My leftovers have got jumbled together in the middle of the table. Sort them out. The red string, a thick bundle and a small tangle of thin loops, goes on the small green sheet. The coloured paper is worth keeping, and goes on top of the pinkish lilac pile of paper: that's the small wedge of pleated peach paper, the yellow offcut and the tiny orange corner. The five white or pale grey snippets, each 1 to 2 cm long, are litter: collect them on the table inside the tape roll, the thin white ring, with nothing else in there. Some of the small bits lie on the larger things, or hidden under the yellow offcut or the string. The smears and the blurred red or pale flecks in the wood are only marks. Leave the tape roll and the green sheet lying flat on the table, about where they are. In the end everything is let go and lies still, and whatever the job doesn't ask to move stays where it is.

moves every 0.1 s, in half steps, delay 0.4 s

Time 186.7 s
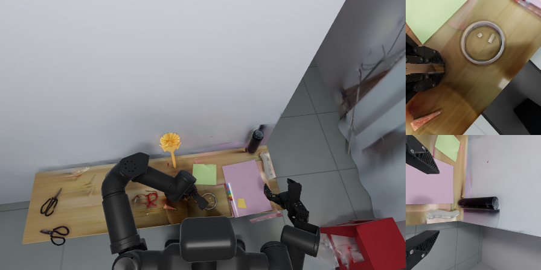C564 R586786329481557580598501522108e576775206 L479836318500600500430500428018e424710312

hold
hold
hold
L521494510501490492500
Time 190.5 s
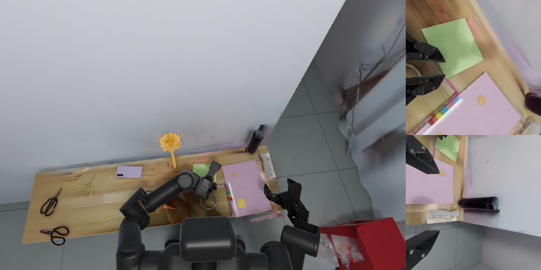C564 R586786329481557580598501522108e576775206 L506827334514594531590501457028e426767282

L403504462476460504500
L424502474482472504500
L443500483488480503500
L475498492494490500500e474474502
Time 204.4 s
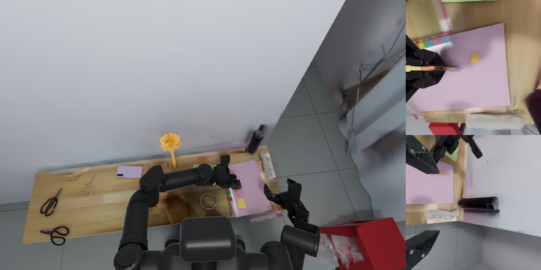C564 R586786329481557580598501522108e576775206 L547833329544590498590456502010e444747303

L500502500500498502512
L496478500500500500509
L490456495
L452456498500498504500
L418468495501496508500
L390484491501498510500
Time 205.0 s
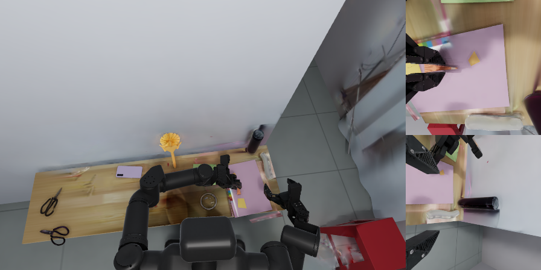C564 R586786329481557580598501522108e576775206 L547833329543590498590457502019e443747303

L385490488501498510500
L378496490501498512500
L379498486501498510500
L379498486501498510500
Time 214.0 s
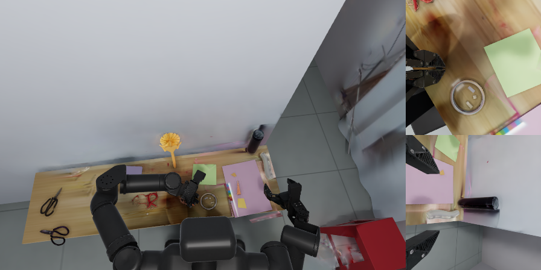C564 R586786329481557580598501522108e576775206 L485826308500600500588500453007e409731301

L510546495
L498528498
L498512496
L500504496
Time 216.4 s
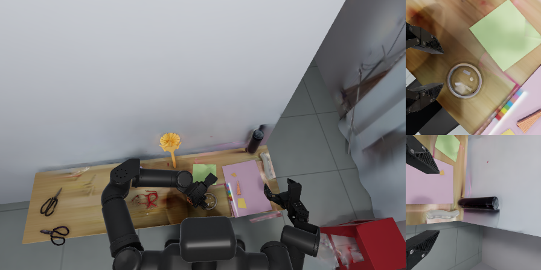C564 R586786329481557580598501522108e576775206 L492827307500600500577500436064e418729307

L381500508500514500500
L381500508502514500500e434464444
L385498511502516500500e439464441
L379498506500516502500
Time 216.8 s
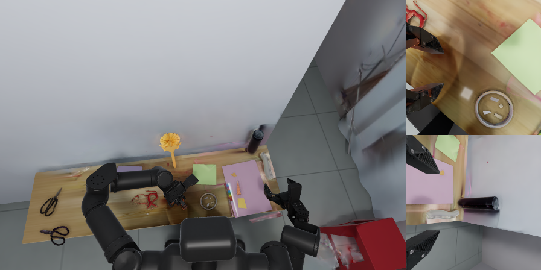C564 R586786329481557580598501522108e576775206 L466828309500600500568500426064e401724299

L381500508500514500500
L383500504500514500500
L394500501502514500500
L405500502502512500500
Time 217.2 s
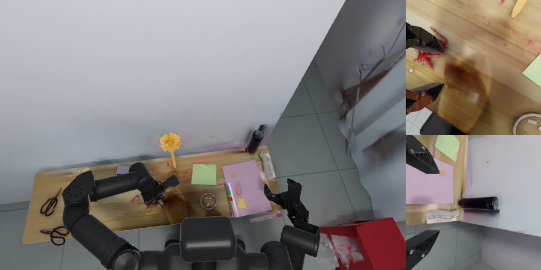C564 R586786329481557580598501522108e576775206 L438829311500600500557500418064e385717285

L426500500500508500500
L444500501500506500500
L472500504
L492498501
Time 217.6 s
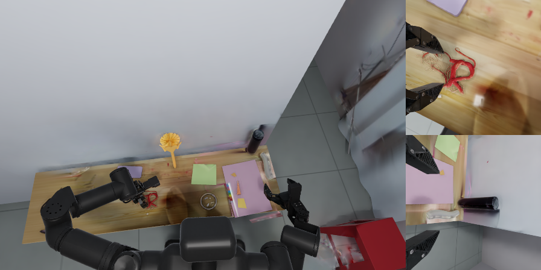C564 R586786329481557580598501522108e576775206 L414830312500600500547500412064e375714270

L502496504
hold
hold
hold
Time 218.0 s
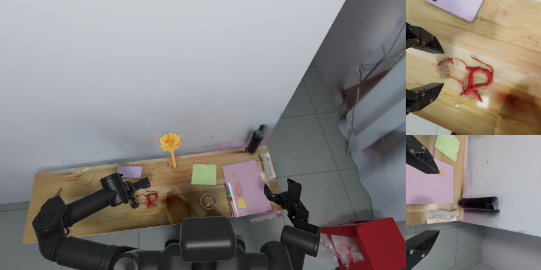C564 R586786329481557580598501522108e576775206 L405831312500600500544500410064e372713262

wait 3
L500512500
L502524498
L500534496
L498536496
L496530496
L496524496
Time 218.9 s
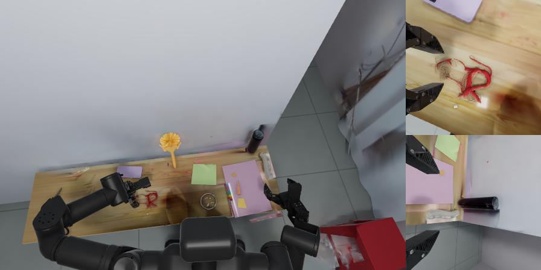C564 R586786329481557580598501522108e576775206 L405831313500600501544501410064e373714263

L498518498
L498514498
L498508498
L498504498
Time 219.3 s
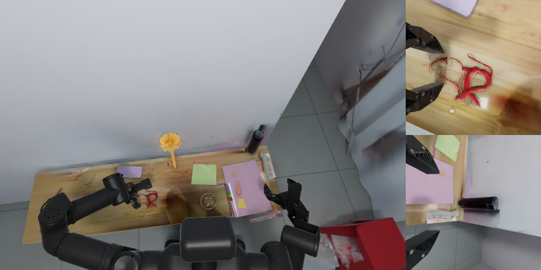C564 R586786329481557580598501522108e576775206 L406837313500600501544501410064e374715266

L498504498
L498504498
hold
hold
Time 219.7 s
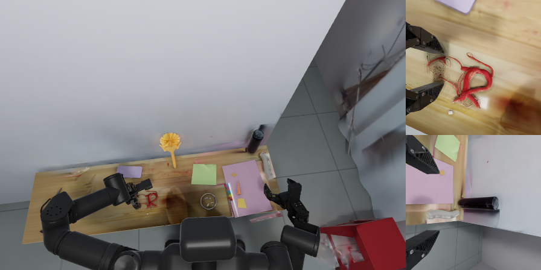C564 R586786329481557580598501522108e576775206 L406839313500600500544500410064e374715267

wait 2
L500500500500500500480
L500500500500500500480
L500500500500500500485
L500500500500500500490
L500500500500500500490
L500500500500500500490
L500488500
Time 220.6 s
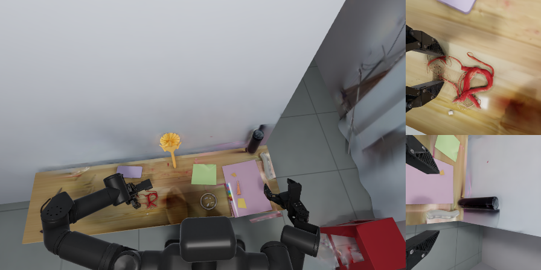C564 R586786329481557580598501522108e576775206 L405839312500600500544500410055e374716267

L500476500
L507458507
L515448511
L515464513
L509484509
L502496502
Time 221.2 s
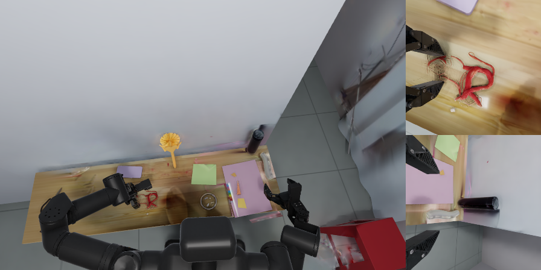C564 R586786329481557580598501522108e576775206 L405836312500600499544500410055e374715266

L502496504
L502496504
L502496504
L502496502
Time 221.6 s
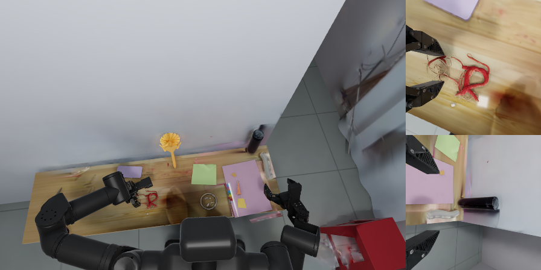C564 R586786329481557580598501522108e576775206 L407831313500600500544500410055e373713265

L500498502
hold
hold
L521496510500510500490
L543490518500518500490
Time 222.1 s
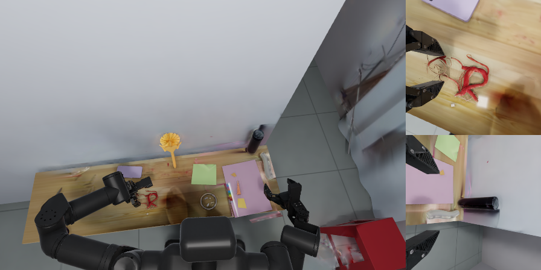C564 R586786329481557580598501522108e576775206 L407831313500600500544500410055e374713266

L574484526500528500490
L591480536500536500490
L609482541500542498490
L615486544500544500490
L617492544500546500490
L616498548502546500490
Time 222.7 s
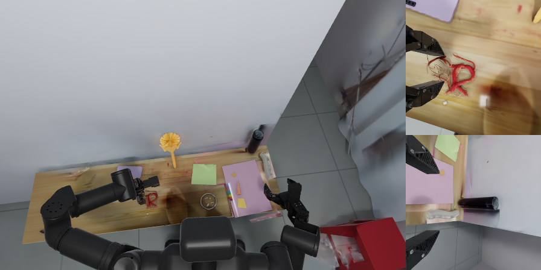C564 R586786329481557580598501522108e576775206 L418829317500600500530500405055e378712274

L613500545502544500490
L615502544500544500490
L613502543500544502490
L611502545500542502490
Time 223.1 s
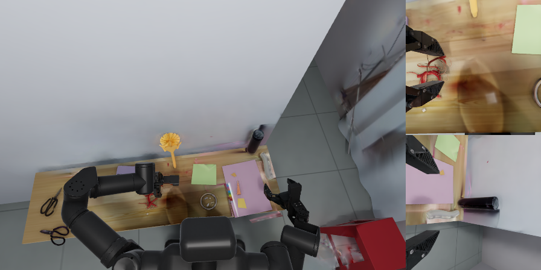C564 R586786329481557580598501522108e576775206 L442826326500600500498500400055e391710292

L611504545500544502490
L610506547502544500490
L587532535502544500490
L560558525500542502490
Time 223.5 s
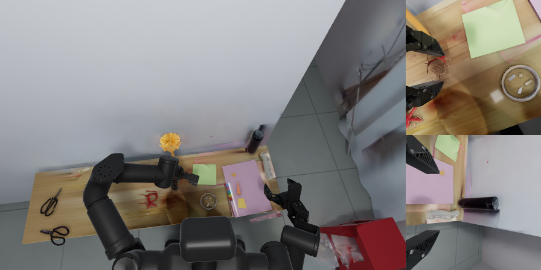C564 R586786329481557580598501522108e576775206 L467826335501600500465500406055e410709306

L524562506498526504490
L504552500500510502490e510550497
L496532498e496536496
L499514492
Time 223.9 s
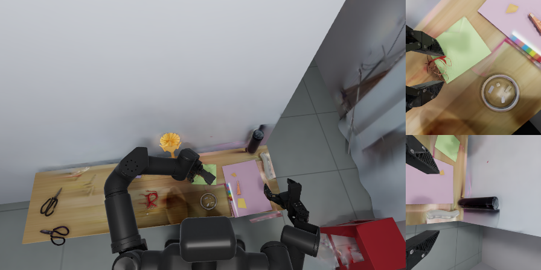C564 R586786329481557580598501522108e576775206 L488829344502600501436502423055e428710312

hold
hold
hold
hold
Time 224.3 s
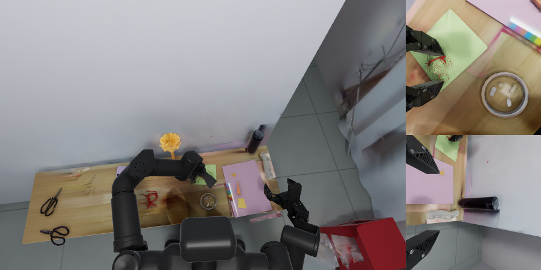C564 R586786329481557580598501522108e576775206 L490837345500600501430501429055e432717313

L500502500498500500514
L500500500498500500511
L498478498500500500508
L496458496
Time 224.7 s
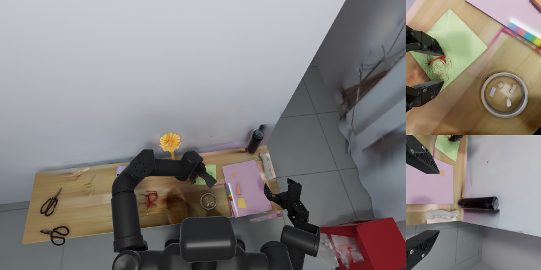C564 R586786329481557580598501522108e576775206 L490837345500600501430501429055e432717313

L483446493500476500500
L467448485500454500500e451488490
L450468474500448500500e437504483
L439488459500446498500
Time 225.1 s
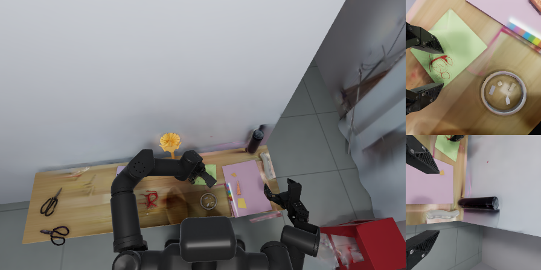C564 R586786329481557580598501522108e576775206 L490835344500600500430500428064e431716313

L428500452498446498500
L426502452498446498500
L426504454498444498500
L428504450498444498500
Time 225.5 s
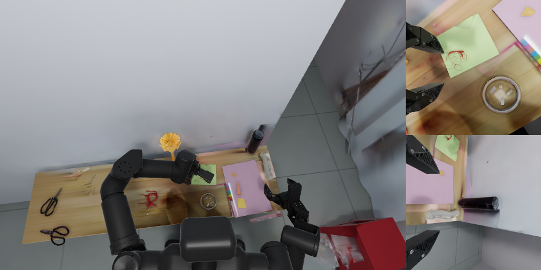C564 R586786329481557580598501522108e576775206 L482826342499600501453500412064e423713311

L428504454500444498500
L428504454498446498500
L428506454498444498500e441530439
L425506456500442498500e441514437
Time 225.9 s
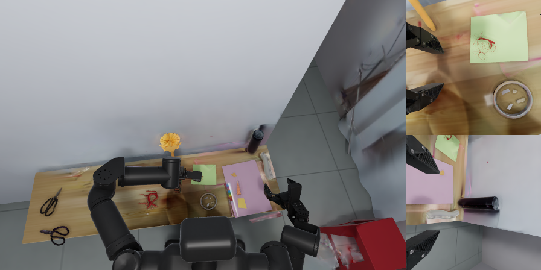C564 R586786329481557580598501522108e576775206 L463827332499600500499500400064e406721302

L419504463500442498500
L421506463500444498500
L436506471500456500500
L450504476498466500500e467474463
